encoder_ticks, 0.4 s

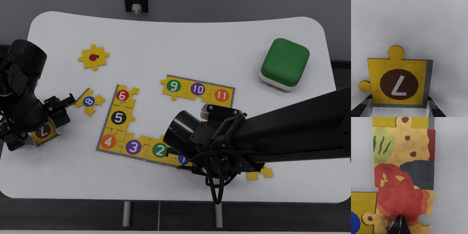R joints 57 111 47 -18 17 66, 214 -72 14, 29 -3 -96, -20 -98 -2, 0. L joints -7 107 45 -25 -1 -40, 267 267 12, 0 0 -100, 53 -85 0, 50. Camera -12 10 711, 42 -2 -91, 0 -100 2
2692,3313,2588,1848,2239,2794,0,1965,3270,2558,1766,2038,1597,50

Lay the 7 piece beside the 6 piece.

2688,3323,2574,1854,2225,2798,0,1963,3242,2564,1732,2038,1602,42
